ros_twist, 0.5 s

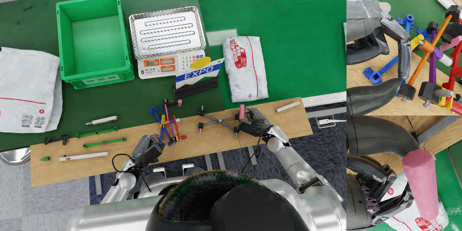R 329 -316 52, 19 69 -70, 96 -26 0, 7, tips 61 146 93, 65 135 129, 26 100 80, 23 99 84, 8 124 87. L 240 37 112, 9 -90 -44, -100 -10 -1, 0, tips 34 -140 91, 21 -127 140, -11 -109 87, -17 -111 85, -26 -133 88. Camera 155 10 1008, 22 -3 -98, -13 -99 0

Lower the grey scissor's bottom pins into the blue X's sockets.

right_twist: {linear: {x: 0.000, y: 0.001, z: 0.057}, angular: {x: 0.00, y: 0.00, z: 0.00}}
right_gripper: {position: 0.000}
right_thumb: {thumb_x: 0.000, thumb_y: 0.000, thumb_z: 0.000}
right_index: {index_x: 0.000, index_y: 0.000, index_z: 0.000}
right_middle: {middle_x: 0.000, middle_y: 0.000, middle_z: 0.000}
right_ring: {ring_x: 0.000, ring_y: 0.000, ring_z: 0.000}
right_little: {little_x: 0.000, little_y: 0.000, little_z: 0.000}
left_twist: {linear: {x: 0.000, y: 0.000, z: 0.000}, angular: {x: 0.00, y: 0.00, z: 0.00}}
left_gripper: {position: 0.000}
left_thumb: {thumb_x: 0.000, thumb_y: 0.000, thumb_z: 0.000}
left_index: {index_x: 0.000, index_y: 0.000, index_z: 0.000}
left_middle: {middle_x: 0.000, middle_y: 0.000, middle_z: 0.000}
left_ring: {ring_x: 0.000, ring_y: 0.000, ring_z: 0.000}
left_little: {little_x: 0.000, little_y: 0.000, little_z: 0.000}
